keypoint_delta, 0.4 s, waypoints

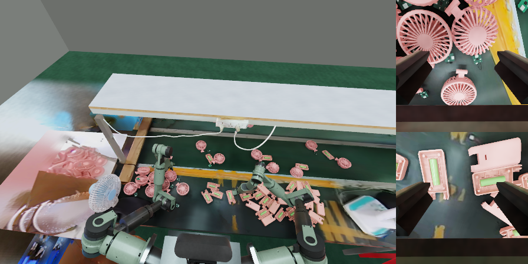R 321 1157 412, -2 99 13, 99 0 11, 68. L -197 1135 545, 10 100 0, 56 -5 83, 71. Camera 1251, 1 77 64, 100 -2 0

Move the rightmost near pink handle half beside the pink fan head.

R446516503506501490494500499 L565529489522500451499492482
